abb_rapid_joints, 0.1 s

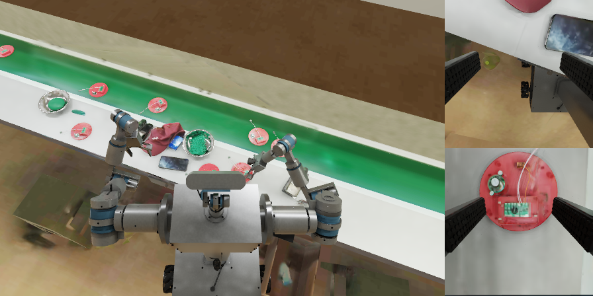R joints 132 -70 -116 -102 53 112 -27, 364 -162 49, 11 30 -95, 94 -34 0, 81. L joints -122 -78 109 -116 -33 140 -37, 407 409 141, -2 -2 -100, 2 -100 2, 93. Camera -187 -8 1364, 47 -1 -88, 1 -100 2
T_ROB_R: MoveAbsJ [132.0,-69.8,-116.3,-102.0,52.7,112.0,-27.0], vmax, fine, tool0;
T_ROB_R: g_MoveTo 80.8;
T_ROB_L: MoveAbsJ [-122.2,-78.3,108.6,-115.6,-33.0,140.2,-36.9], vmax, fine, tool0;
T_ROB_L: g_MoveTo 93.1;

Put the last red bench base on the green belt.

T_ROB_R: MoveAbsJ [131.9,-69.1,-116.0,-102.3,53.1,112.2,-27.1], vmax, fine, tool0;
T_ROB_R: g_MoveTo 82.5;
